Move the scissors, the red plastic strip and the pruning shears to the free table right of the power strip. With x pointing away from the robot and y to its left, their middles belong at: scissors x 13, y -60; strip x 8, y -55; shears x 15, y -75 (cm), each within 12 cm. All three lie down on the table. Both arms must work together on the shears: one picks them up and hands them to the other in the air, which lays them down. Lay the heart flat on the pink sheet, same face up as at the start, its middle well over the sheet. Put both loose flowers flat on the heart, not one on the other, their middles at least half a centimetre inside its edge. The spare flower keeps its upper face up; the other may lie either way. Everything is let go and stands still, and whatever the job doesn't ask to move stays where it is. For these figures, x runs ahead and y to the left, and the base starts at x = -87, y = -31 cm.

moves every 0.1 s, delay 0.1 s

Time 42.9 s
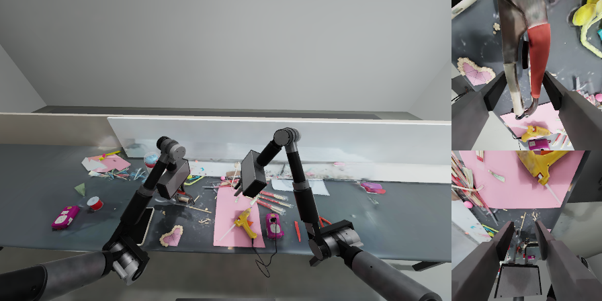C539 R512634346457590502497500400026e577631295 L453654353499600499534501594042e421634293 E500539

L560488488500486500490
L558488488500488499490e534487501
L552490489500488499490e525486503
L541492492501491500490
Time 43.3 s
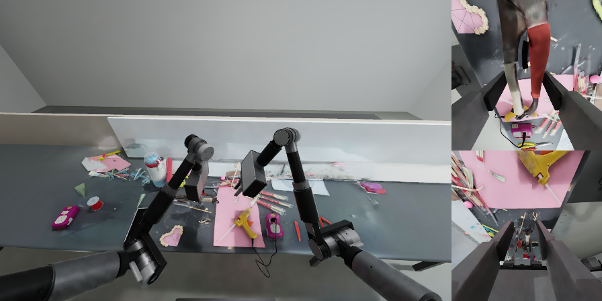C539 R513634346457590502497500400026e577631295 L478649348500600499513501599042e436629294 E500539

L533493493500493500490
L521495496500495500490e497489513
L511497499501498500490e494492511
L504499500
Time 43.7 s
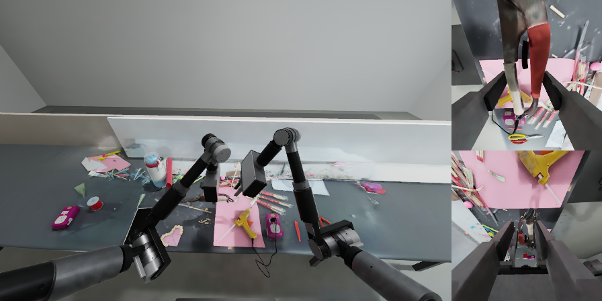C539 R513634346457590502497500400026e577631295 L491647346500600500503500600042e440625297 E500539

hold
hold
hold
R495502500500500500529
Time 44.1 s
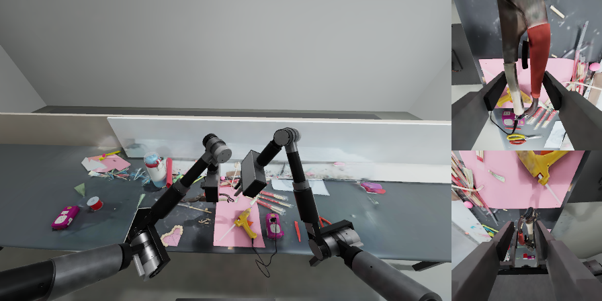C539 R513634346457590502497500400026e577631295 L491647346500600500503500600042e439624298 E500539

R491504500500500500529
R485507500500499500506
R480510501
R482511501e501500501
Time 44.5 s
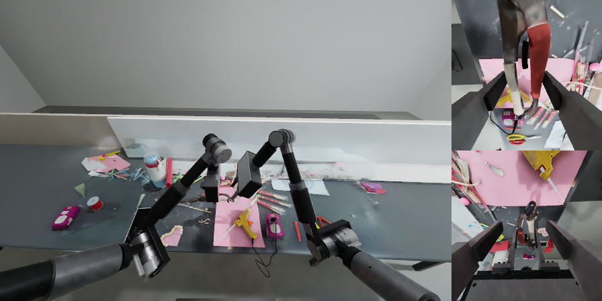C539 R507637346457590502497500400055e575631294 L491647346500600500503500600042e439624298 E500539

R485511500e504501501
R489513500
R491514500
R495511499
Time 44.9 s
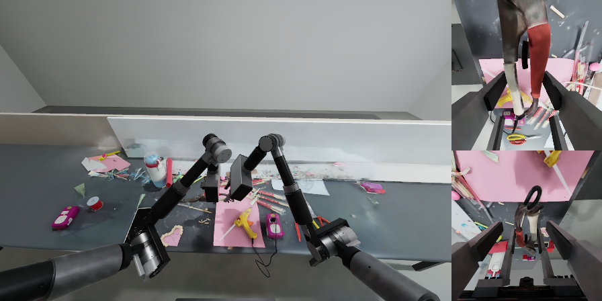C539 R501642347457590501497500400055e575632294 L491647346500600500503500600042e439624298 E500539

R496508499
R498504500e507500503
Re508500504
hold
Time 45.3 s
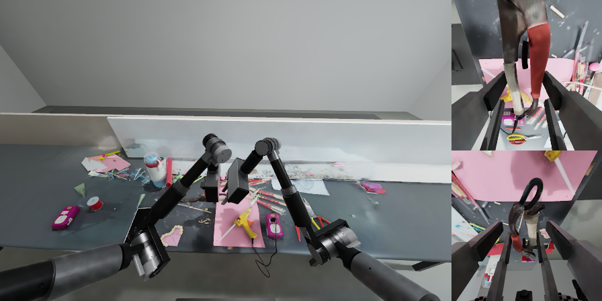C539 R500645346458591501498500400055e576633293 L491647346500600500503500600042e439624298 E500539

hold
hold
R500500500500500500460
R500500500500500500460
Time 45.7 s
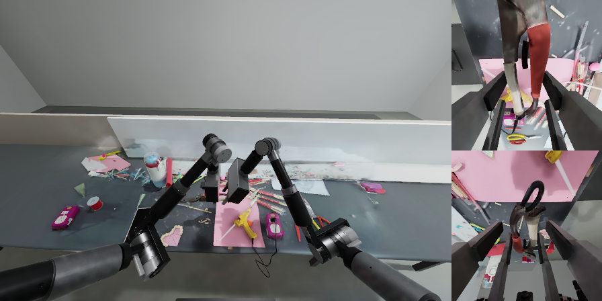C539 R500645346458591501498500400045e576633294 L491647346500600500503500600042e439624298 E500539

R500500500500500500465
R500500500500500500465
R500500500500500500465
hold
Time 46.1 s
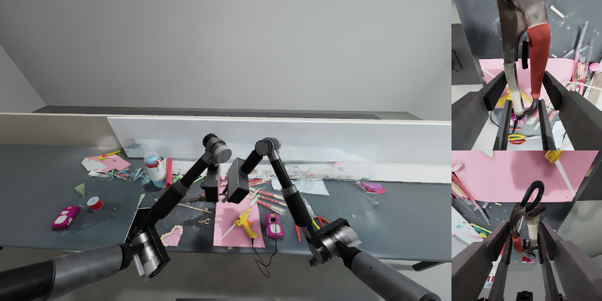C539 R500645346458591501498500400036e576633294 L491647346500600500503500600042e439624298 E500539

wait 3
L500500500500500500540
L500500500500500500540
L500499500500500500529
hold
hold
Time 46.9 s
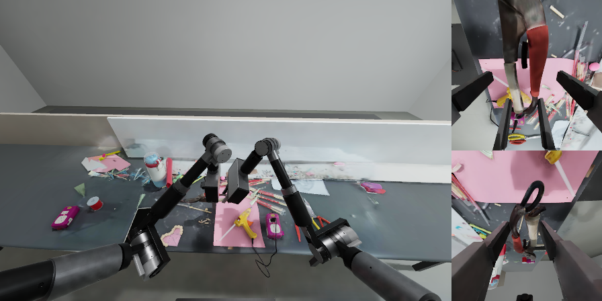C539 R500645346458591501498500400036e576633294 L491647346500600500503500600082e440624298 E500539

hold
L500493500
L500486500
L496480500e493488514
L491477500e488487517
